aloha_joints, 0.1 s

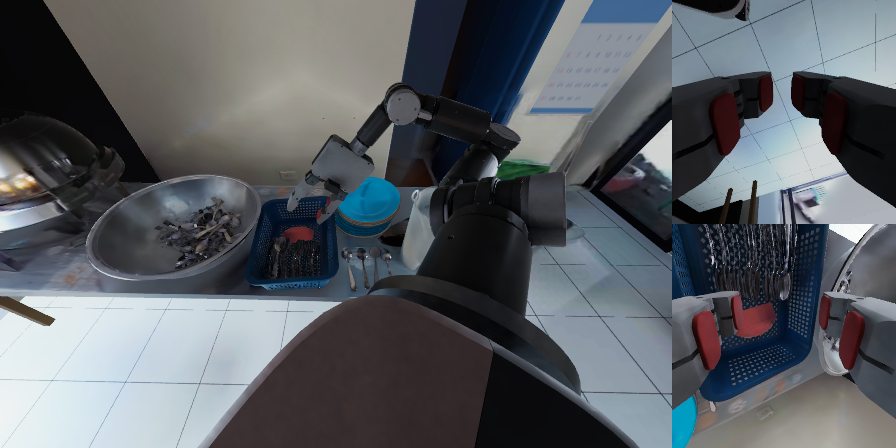R joints -121 4 -45 119 100 -69 77, 444 -458 203, 46 36 -81, 64 50 58, 91. L joints -126 -76 132 -133 -48 145 93, 330 415 111, 7 11 -99, -21 97 9, 26. Torso joints 37. Base. Head -55 45. Camera 43 -63 709, 40 -57 -71, -82 -57 0
[-2.198, -1.325, 2.299, -2.328, -0.832, 2.528, 1.631, 0.25, -2.110, 0.075, -0.782, 2.077, 1.754, -1.208, 1.342, 0.86, 0.037, 0.000, 0.000, 0.000, -0.961, 0.786]

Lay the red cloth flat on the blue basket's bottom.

[-2.198, -1.325, 2.299, -2.328, -0.832, 2.528, 1.631, 0.31, -2.110, 0.075, -0.782, 2.077, 1.754, -1.208, 1.342, 0.85, 0.037, -0.009, 0.003, 0.000, -0.960, 0.786]
